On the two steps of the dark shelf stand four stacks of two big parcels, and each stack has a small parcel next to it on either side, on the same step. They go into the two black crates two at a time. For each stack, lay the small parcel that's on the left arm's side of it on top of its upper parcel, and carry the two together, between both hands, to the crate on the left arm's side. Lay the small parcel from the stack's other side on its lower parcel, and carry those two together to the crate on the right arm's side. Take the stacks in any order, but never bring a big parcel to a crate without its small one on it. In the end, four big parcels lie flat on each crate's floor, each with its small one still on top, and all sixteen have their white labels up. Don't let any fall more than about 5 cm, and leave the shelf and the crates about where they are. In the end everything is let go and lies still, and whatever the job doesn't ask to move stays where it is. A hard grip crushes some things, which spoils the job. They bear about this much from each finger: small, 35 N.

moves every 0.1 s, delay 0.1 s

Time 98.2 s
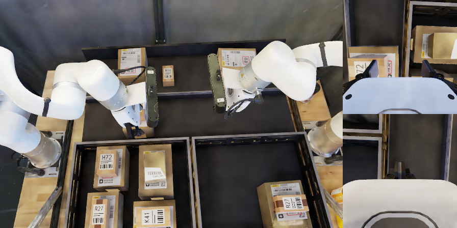C565 R528696348462592497509501400000e650606325 L466699339523597502490500600082e349607327

R434503513499498504500 L447503531499498504500
R433514510499498504500 L455515524499500503500
R432523509499499503500 L463525519499500502500
R441534506 L476532509
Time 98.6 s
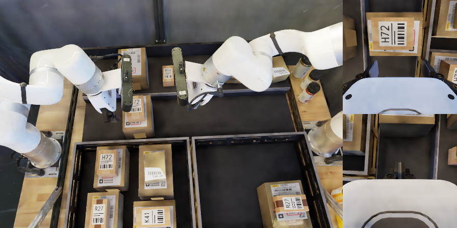C565 R500700353456590497511502401000e626607341 L447705350518598502490499600082e336613325

R447537506498501501500 L491533503
R466527505498502501500 L496524500
R484517504 L498513500500500501500
R493505502 L502504501
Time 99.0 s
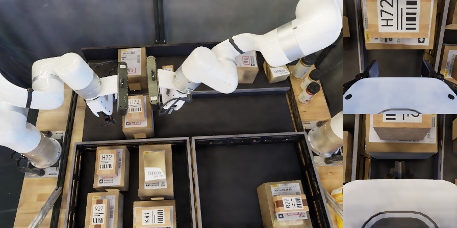C565 R485710355455589496510501400000e610614351 L445713351518598502490500599082e337613324

R498502500 L499502500
hold
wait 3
R500505500 L498506499
R501511500 L497511499499500501500
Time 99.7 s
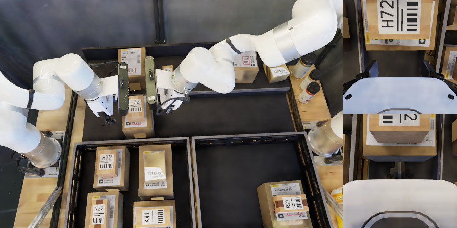C565 R484711355455589496510501400000e608616352 L445714351519598502490500599082e338612324

R502521499 L497518499
R501526499 L499521500
R499524500 L500520499
R497519500 L502516499
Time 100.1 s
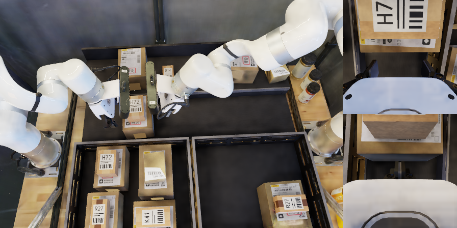C565 R484720355455589496510501400000e605618353 L445722351518598501490500599082e343610325

R495511500 L505509500
R495506500500500501500 L506505501500500500500
R494502500 L507501502
R496502499 L505501501
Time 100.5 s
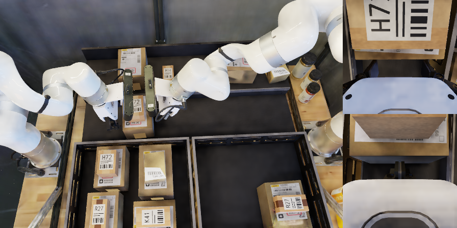C565 R482722355454589496510501400000e602620353 L447724351518598501490500599082e348607327

R495497499 L506496501501500499500
R495494499499500501500 L507493502501500498500
R495489498 L506490502
R495485498 L507486502
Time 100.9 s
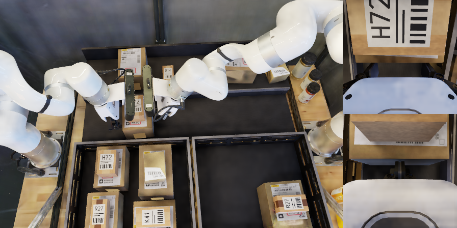C565 R481722355455589495509500400000e602620353 L448723351518598502490500599082e349607327

R496485498 L506486502
R496486498 L505487501
R496490498 L505490501
R496493498 L506493502
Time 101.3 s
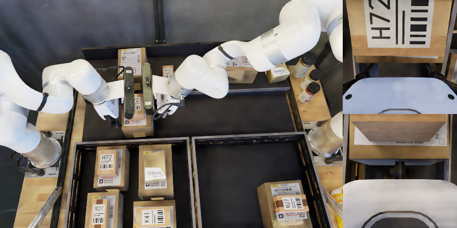C565 R481719355455589495510500400000e603619353 L448720351518598502490500599082e346608326

R496495499 L506495502
R496495499 L505495502
R496495498 L505495502
R496495498 L506495502
R496495498 L506495502
R496495498 L505495502
R496495498 L505495502
R496495498 L505495502
R495492498 L507492502
R495489498 L509489503501500497500
R495481498501499503500 L510480503501500496500
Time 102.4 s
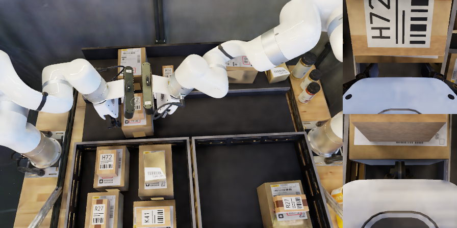C565 R482718355455589495509500400000e604619353 L448720351518598502490500599082e345609326

R494473498501500503500 L509472503501500496500
R496466497 L511466502501500496500
R497463496 L511464500501501497500
R503462491 L517463496501501497500
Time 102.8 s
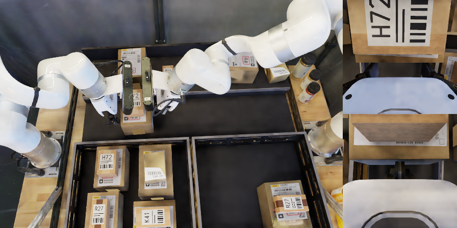C565 R482709354455589496509500400000e608615351 L449710351518598501490500599082e341611326

R509463488 L522464492501501497500
R518464484500499501500 L528465487501501497500
R523465481 L533467484501501497500
R527472478501500500500 L536474481501502497500
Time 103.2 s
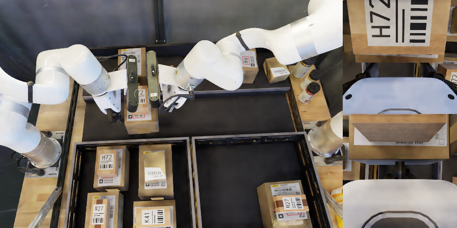C565 R491697349456590495509499400000e618610345 L457698345519598501490501599082e343610327

R530478476501500499500 L537481479501501497500
R531486475501500499500 L539488478501501496500
R531491475501500499500 L539493478501501496500
R531494474501500498500 L539495477501501496500
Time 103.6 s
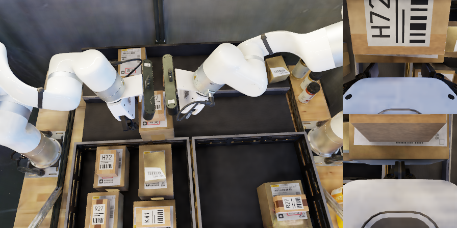C565 R504692340459591496508499400000e631605336 L471695336522598502491500600082e354606328

R531495474 L539495476501502495500
R530495473501499499500 L539495475501502495500
R530495472501499498500 L539494474501501495500
R528494471501500498500 L538495473500501495500
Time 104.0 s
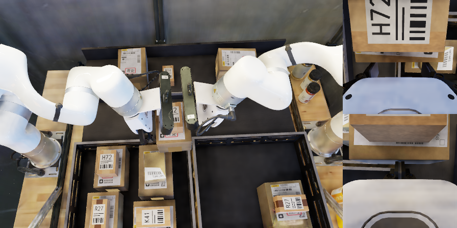C565 R518692329463593497508500400000e643604328 L485695326527596503492500600082e366603326

R528494471501500499500 L538494472500501495500
R527495470501499499500 L537494472501501495500
R526495469501500498500 L536494471501501495500
R526495468 L536493470500501495500
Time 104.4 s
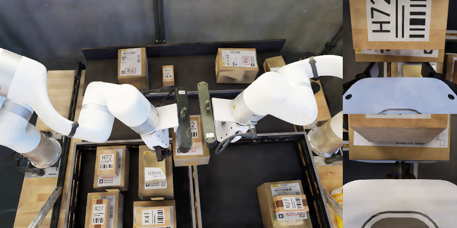C565 R531692317468595498507500400000e654606321 L498695314531595503493499600082e378603324

R525495467501499499500 L535493470500502494500
R524495467501499498500 L535493469500501494500
R522495466500499499500 L533494468500501495500
R522496465500500499500 L533494467500501495500
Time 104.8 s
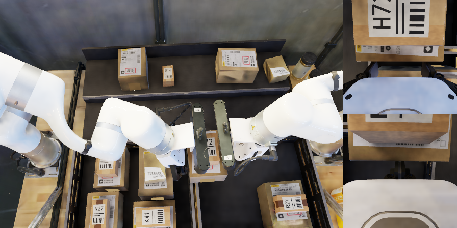C565 R543692303472596498507500400000e663608318 L510696301536593503494499600082e389604321

R522496465501500498500 L533493467499501495500
R522496464501499498500 L533493466499501495500
R521496463500499498500 L532493466500501494500
R521500464500500498500 L530497466500500495500
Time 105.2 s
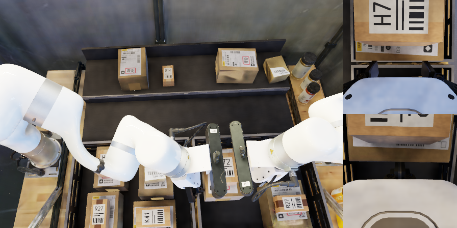C565 R554692289477597499506500400000e669610316 L521696287541591503495499600082e399607316

R521504464500500498500 L529501466500500496500
R520514467 L527510470500500497500
R519522469501499499500 L525519472
R515530478501500498500 L520527481
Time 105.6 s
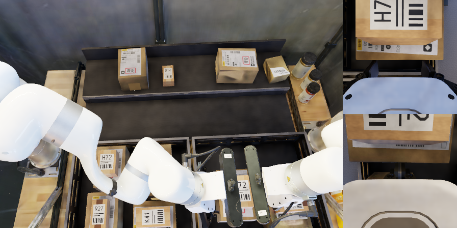C565 R563698275480598499505500400000e671611316 L530701273543590503495499600082e409612311

R510535484 L516531487
R506535493 L511531495
R502532497 L507528500500499498500
R500531500 L505527502
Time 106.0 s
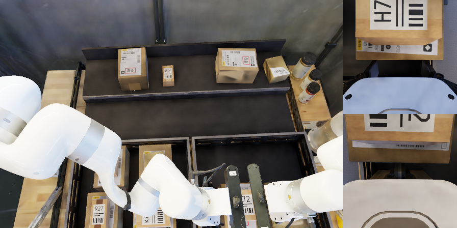C565 R566712270481598499506500400000e666610314 L533715269544590503495499600082e417618307

R499530501 L505526504
R499529500 L505525503
R499528500 L505525502
R499523499 L505520502
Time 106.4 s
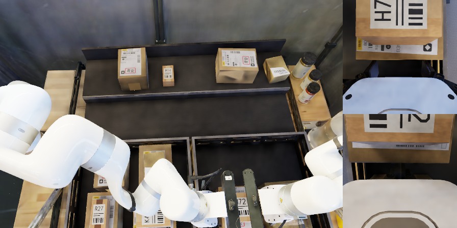C565 R566724270481598500506501400000e657608313 L533728269544590503494499600082e422622304

R498519499 L505515502
R497510497499501501500 L505506500499500498500
R497504497 L506500501
R496500499 L505496501
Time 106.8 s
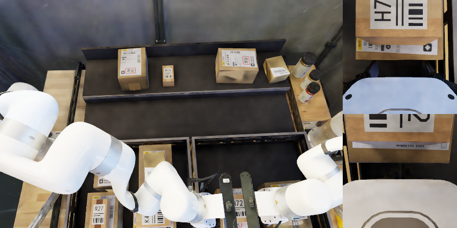C565 R566730270481598499505500400000e652607313 L533733268544590502495500600082e424624303

R497498500 L505495502
R496497500 L505495502499499499495
R496498500 L505495502
R496498500 L505495502
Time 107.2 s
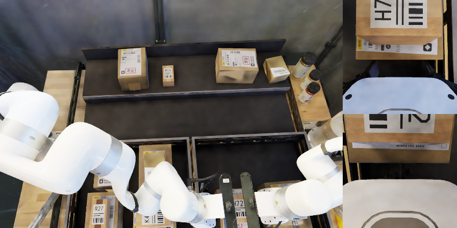C565 R566730270481598499505500400000e651607312 L533733268544590502495500600081e424624303

R496498500 L505495502
R496497499 L505495502
R496497500 L505495502
R498499500 L503498501
R500500500 L501500500500500500500
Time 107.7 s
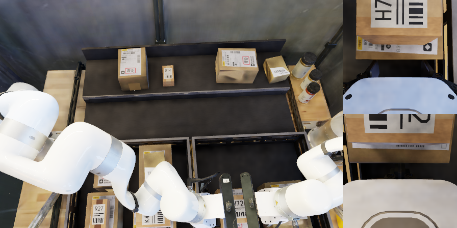C565 R566730270481598499505500400000e652607312 L534733268545590502494501600080e424624303

R502500500 L498500501
R504499500 L495499500
R502494500 L495496503
R498488499499500501500 L497492504
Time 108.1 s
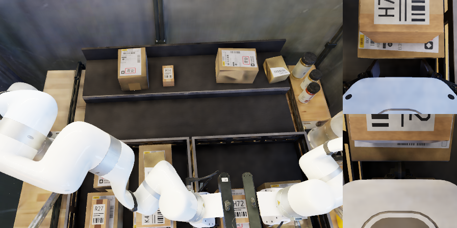C565 R567729270481598499505500400000e655608313 L532733269544590502495500600078e422623304

R496471502499502502500 L496477518499499499500
R497458507500504501500 L492465530498498500500
R498457524499509502540 L488457544499498500510
R505465542499513500540 L483456550499499501510
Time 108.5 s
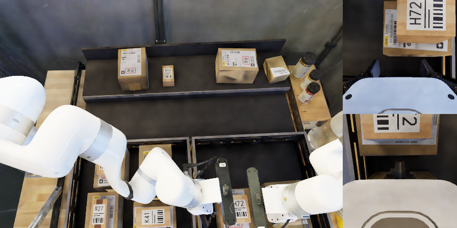C565 R568716273481598499499499400008e667611314 L529721282544590502493501600080e415616311

R511481558500517499540 L481470554499499502507
R513492565500519499540 L481482555
R516498569500521498540 L480494554500499502500
R516498568499522498533 L481498555
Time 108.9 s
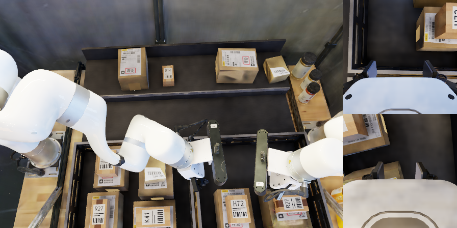C565 R574712299485599505474500404067e683618314 L522712306542591502491501600087e404609320

R516499568498523498518 L482499555499499501500
R517500568498523498507 L482500556499499502500
R518500567498523498500 L484499555
R519500566498523498500 L484499555500500501500
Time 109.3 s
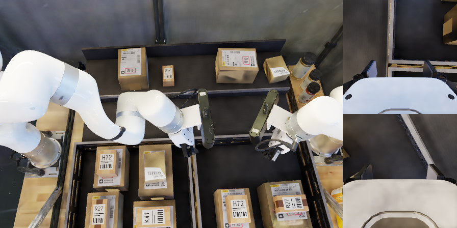C565 R582712327491599507444501417085e689625308 L515712331540592502491502600087e398606325

R519500565497523498500 L483499557
R519500564496523497500 L484499557500499502500
R519501563496523497500 L484499558
R519501562496523498500 L486498558501499501500
